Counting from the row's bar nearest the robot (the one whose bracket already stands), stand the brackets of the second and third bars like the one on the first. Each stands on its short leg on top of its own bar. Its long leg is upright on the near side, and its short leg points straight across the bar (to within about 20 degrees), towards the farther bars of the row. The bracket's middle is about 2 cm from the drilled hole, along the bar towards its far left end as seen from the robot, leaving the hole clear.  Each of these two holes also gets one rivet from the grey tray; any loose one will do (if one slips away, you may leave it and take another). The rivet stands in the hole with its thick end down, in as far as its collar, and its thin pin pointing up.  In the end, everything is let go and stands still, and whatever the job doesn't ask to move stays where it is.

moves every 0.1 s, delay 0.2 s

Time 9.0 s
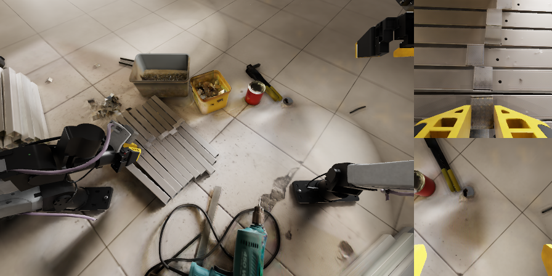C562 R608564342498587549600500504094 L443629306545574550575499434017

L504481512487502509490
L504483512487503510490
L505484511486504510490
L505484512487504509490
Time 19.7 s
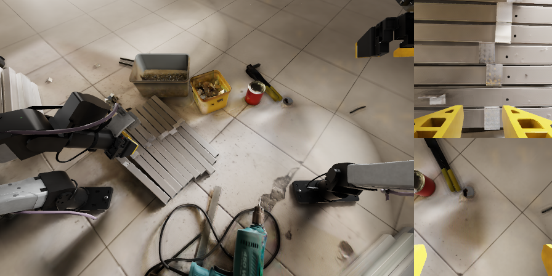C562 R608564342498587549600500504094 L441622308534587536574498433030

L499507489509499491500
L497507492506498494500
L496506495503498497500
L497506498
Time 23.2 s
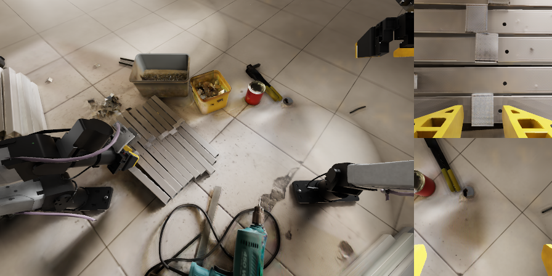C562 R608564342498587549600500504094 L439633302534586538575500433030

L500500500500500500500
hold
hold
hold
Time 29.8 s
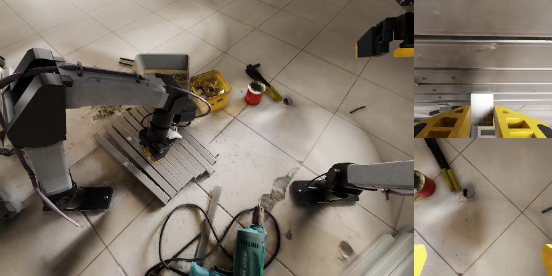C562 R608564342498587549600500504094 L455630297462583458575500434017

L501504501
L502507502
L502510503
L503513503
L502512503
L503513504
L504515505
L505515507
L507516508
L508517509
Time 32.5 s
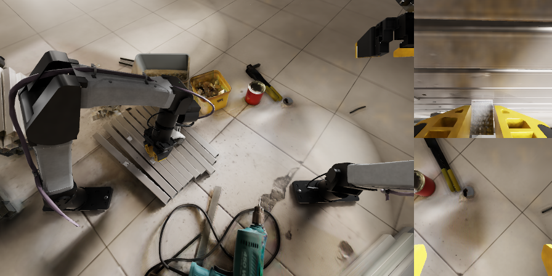C562 R608564342498587549600500504094 L457632298461582457574500433020

L500500502501499499495
hold
hold
hold
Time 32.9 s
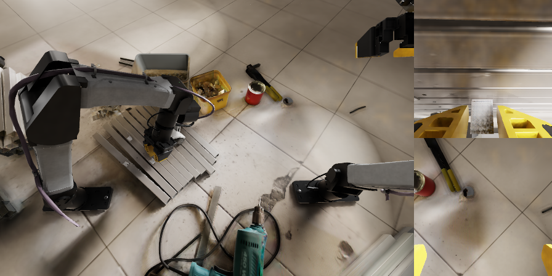C562 R608564342498587549600500504094 L457632298461582457574500433023

hold
hold
L499499500500500500507
L499499500500500500507
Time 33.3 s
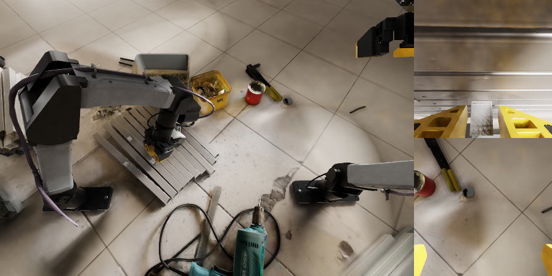C562 R608564342498587549600500504094 L458632298462582458574500433024

hold
hold
hold
hold
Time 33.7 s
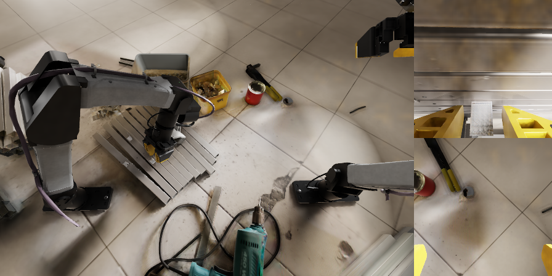C562 R608564342498587549600500504094 L458632298462582458574500433030

L502490501503500496500
L504480503505500493500
L506473505508500491500
L506473506510499492500
L503481504513499491500
L501489503516499489500
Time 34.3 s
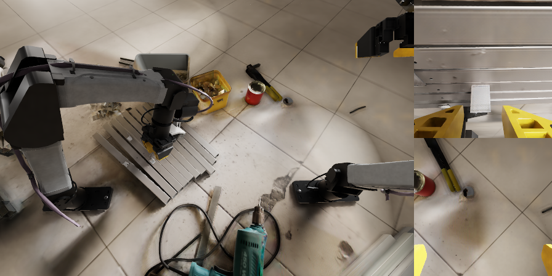C562 R608564342498587549600500504094 L459627299468587462574498433030

L497493500517499487500
L494495498517499488500
L493497498518499488496
L493498498518499488500
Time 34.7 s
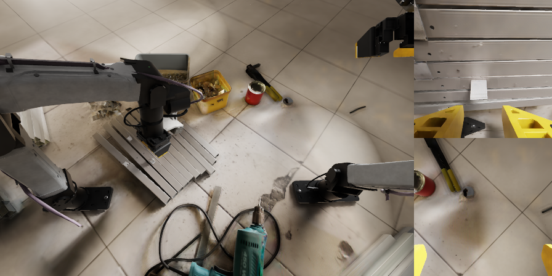C562 R608564342498587549600500504094 L460622300485596477575495434030

L493498498518499488500
L493498499518498487500
L494499500511476493500
L494501500502454498500
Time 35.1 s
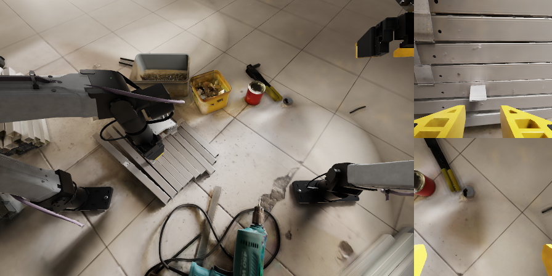C562 R608564342498587549600500504094 L460621299505600496574494433027

L497503502496436500500
L498504502494427500500
L498503502494423499500
L498503502494421499500
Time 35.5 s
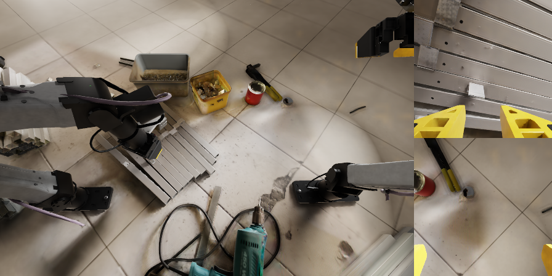C562 R608564342498587549600500504094 L458620299510599503594491468027

L498503502494420499500
L498504502494420499500
L498507502496442500500
L498509501498464501500
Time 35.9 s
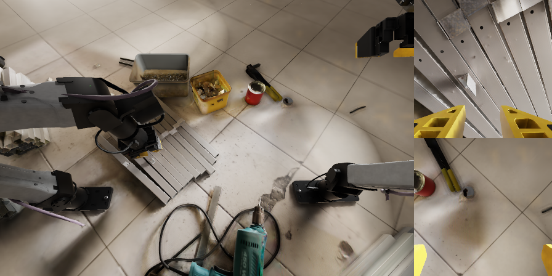C562 R608564342498587549600500504094 L458620299510599503590490542027

L498511501500482502500
L498509501501491502500
L497506501501496503500
L497505501501498503500
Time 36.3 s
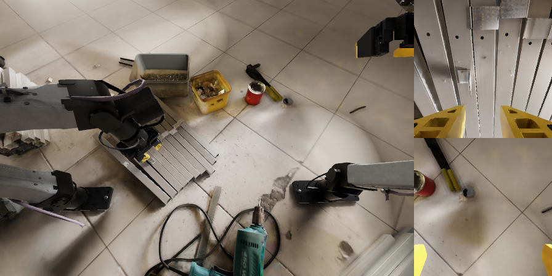C562 R608564342498587549600500504094 L458622299510599503568491572027

L498504501501499503500
L498504501501499503500
L498504501501499503500
L498504501501500503500
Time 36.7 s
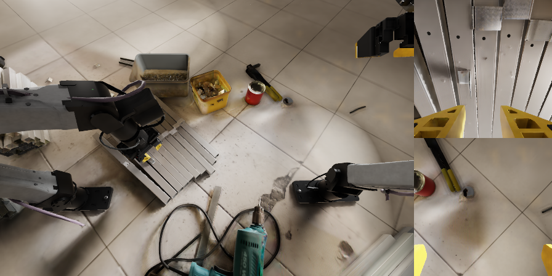C562 R608564342498587549600500504094 L458622299510599503566491575027

L498504500
L498503500
L499502500
hold
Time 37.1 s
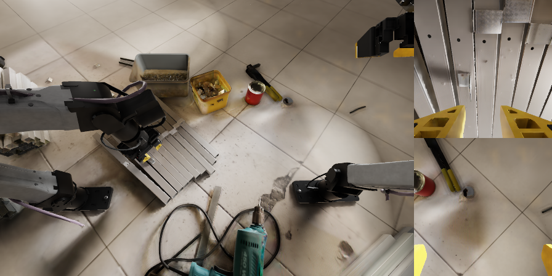C562 R608564342498587549600500504094 L458623299509600505566491575027

hold
hold
hold
L498505497499500502500
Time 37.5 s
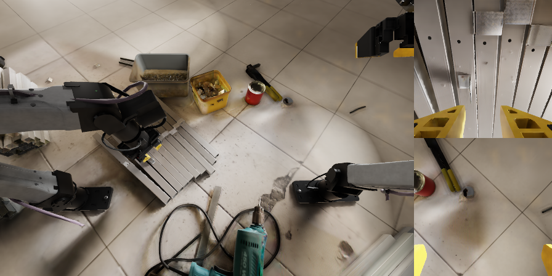C562 R608564342498587549600500504094 L458623299508600505566491575027

L497509495498500503500
L496510495497500504500
L497509497498499503500
L498508498498499503500
L499508498498500503500
L499508499498500503500
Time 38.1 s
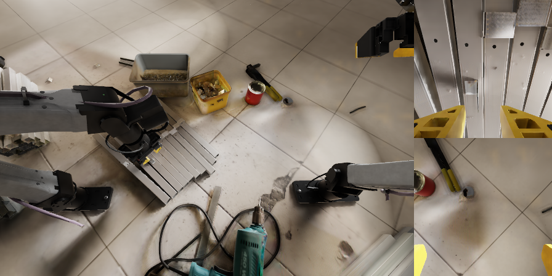C562 R608564342498587549600500504094 L457626298503600502566496575027

L499508499498500503500
L499507499498500502500
L500504499
hold
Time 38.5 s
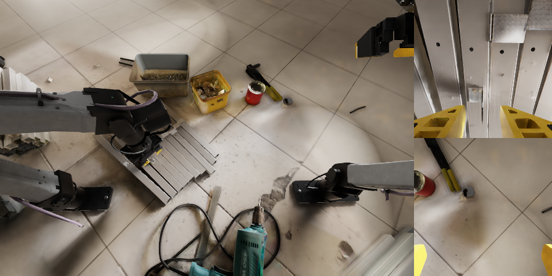C562 R608564342498587549600500504094 L456629298499600500566501575027

hold
hold
L501500500500500500473
L501500500500500500474
